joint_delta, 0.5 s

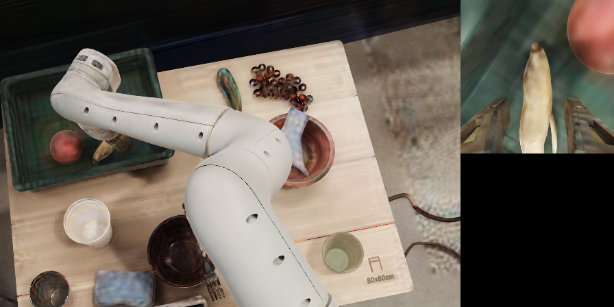R joints 22 67 42 45 -39 79 -74, 723 147 28, 0 0 -100, 80 60 0, 60. Camera 166 27 1331, 34 -8 -94, -24 -97 0

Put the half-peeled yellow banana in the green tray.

R498443505501524551497501
